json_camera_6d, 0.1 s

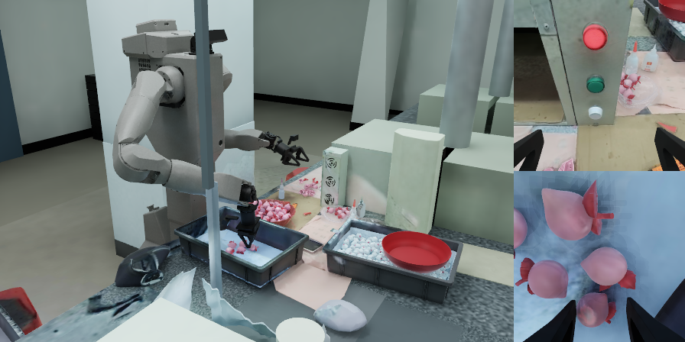R -28 279 1765, 5 93 37, 32 -37 87, 41. L 222 -45 2202, 77 52 -38, -57 27 -78, 89. Camera 909, 0 -94 -34
{"right": {"position": [-0.028, 0.279, 1.765], "rotation": [-0.945, -0.072, 0.318, 0.321, -0.370, 0.872], "gripper": 0.041}, "left": {"position": [0.222, -0.045, 2.202], "rotation": [0.299, -0.812, -0.501, -0.570, 0.269, -0.776], "gripper": 0.089}}

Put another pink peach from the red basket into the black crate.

{"right": {"position": [-0.027, 0.222, 1.749], "rotation": [-0.953, -0.036, 0.301, 0.294, -0.348, 0.890], "gripper": 0.042}, "left": {"position": [0.222, -0.045, 2.202], "rotation": [0.299, -0.812, -0.501, -0.570, 0.268, -0.776], "gripper": 0.089}}
